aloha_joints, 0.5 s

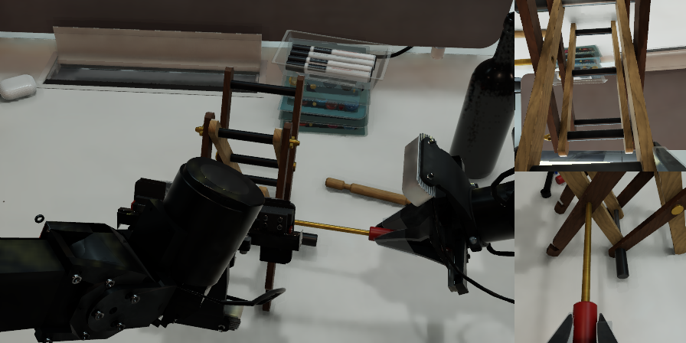R joints -2 117 86 -44 -58 -79, 427 -157 106, 13 85 -51, 99 -12 6, 16. L joints -50 99 66 -1 -38 158, 396 16 174, 88 -9 -47, 10 99 0, 80. Camera -28 -56 625, 72 7 -69, 10 -100 0
[-0.875, 1.730, 1.157, -0.025, -0.670, 2.760, 0.91, -0.030, 2.048, 1.507, -0.773, -1.016, -1.386, 0.18]

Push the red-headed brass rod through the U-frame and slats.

[-0.876, 1.733, 1.162, -0.027, -0.665, 2.760, 0.44, 0.003, 2.054, 1.506, -0.732, -1.017, -1.329, 0.00]
